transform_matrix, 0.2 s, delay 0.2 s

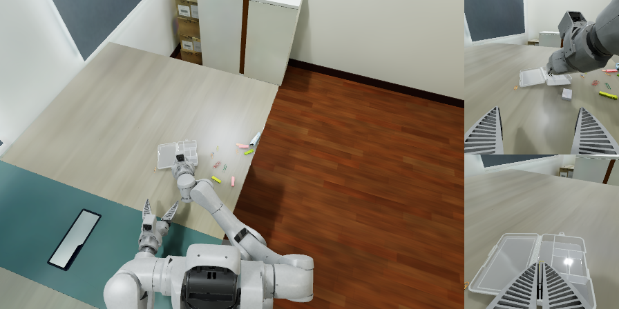R 597 230 46, 77 27 -58, 33 -94 0, 5. L 340 264 85, 93 1 -36, 1 -100 1, 119. Camera -126 -36 1244, 53 1 -85, 5 -100 2
right matrix: 0.547 0.332 0.769 0.597 0.189 -0.943 0.273 0.230 0.816 -0.004 -0.578 0.046; gripper: 0.005
left matrix: 0.360 0.009 0.933 0.340 0.012 -1.000 0.005 0.264 0.933 0.009 -0.361 0.085; gripper: 0.119

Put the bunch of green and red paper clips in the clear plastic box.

right matrix: 0.540 0.324 0.777 0.599 0.187 -0.946 0.264 0.228 0.821 0.003 -0.571 0.043; gripper: 0.020
